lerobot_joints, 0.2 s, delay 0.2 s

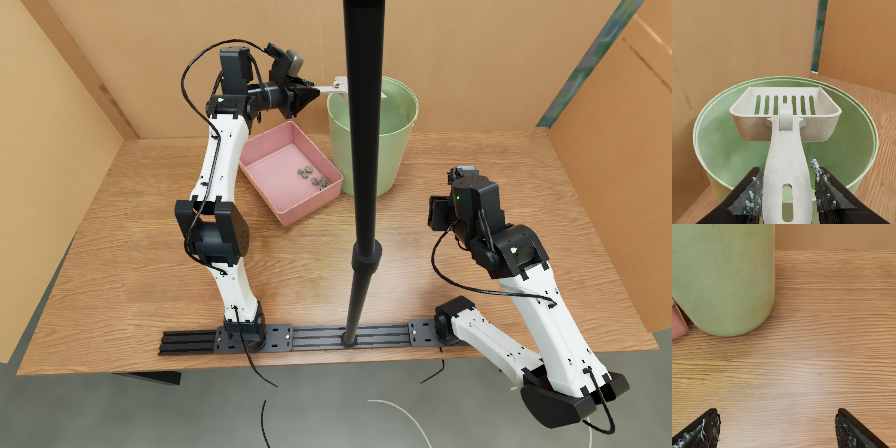R joints 23 41 61 -57 18 15, 223 -211 309, 81 -1 -58, -1 -100 0, 51. L joints -4 108 115 -30 56 18, 481 81 411, 45 -87 -21, -88 -47 2, 21. Camera -189 48 909, 51 -2 -86, -3 -100 0
{"right_j1.pos": 23.4, "right_j2.pos": 40.9, "right_j3.pos": 60.6, "right_j4.pos": -56.6, "right_j5.pos": 17.7, "right_j6.pos": 14.7, "right_grip.pos": 54, "left_j1.pos": -4.4, "left_j2.pos": 107.8, "left_j3.pos": 115.2, "left_j4.pos": -30.3, "left_j5.pos": 56.1, "left_j6.pos": 18.3, "left_grip.pos": 23}

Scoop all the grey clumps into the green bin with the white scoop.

{"right_j1.pos": 23.4, "right_j2.pos": 40.9, "right_j3.pos": 60.6, "right_j4.pos": -56.6, "right_j5.pos": 17.7, "right_j6.pos": 14.7, "right_grip.pos": 55, "left_j1.pos": -6.8, "left_j2.pos": 110.7, "left_j3.pos": 118.2, "left_j4.pos": -30.8, "left_j5.pos": 56.0, "left_j6.pos": 16.2, "left_grip.pos": 0}
